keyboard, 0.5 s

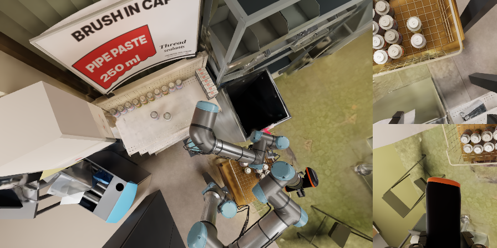R 580 847 -188, 66 67 -33, -5 48 88, 40. L 523 1184 16, -4 100 -6, -100 -4 -6, 88. Camera 1365, -1 99 16, 100 1 0

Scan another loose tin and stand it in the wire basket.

R> x39 L> a42 r53 w66 e5 l1
